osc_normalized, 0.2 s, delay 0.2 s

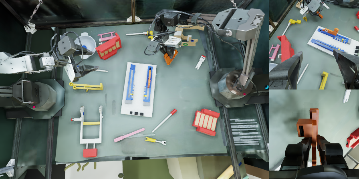R 172 -179 53, -53 -26 -80, -50 -67 55, 8. L 88 169 246, 29 -79 -55, -93 -36 3, 62. Camera -204 20 861, 26 -1 -97, -6 -100 -1

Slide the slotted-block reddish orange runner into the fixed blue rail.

[0.017, 0.141, 0.140, 0.103, -0.045, 0.089, 1.00, -0.001, 0.003, -0.004, 0.000, 0.000, 0.000, -1.00]
